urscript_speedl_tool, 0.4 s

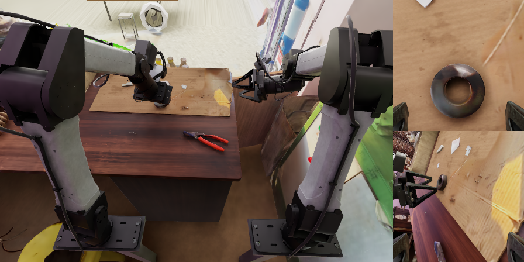R 149 449 540, -90 37 25, 44 82 36, 83. L -150 497 546, 9 89 45, 98 0 -21, 83. Camera 543, -1 79 62, 100 1 0

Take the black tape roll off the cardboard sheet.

speedl(in_tool([0.000, 0.000, 0.000, 0.00, 0.00, 0.00]), a=5) # right
rq_move(40) # right
speedl(in_tool([0.001, 0.000, 0.028, 0.00, 0.00, 0.00]), a=5) # left
rq_move(38) # left
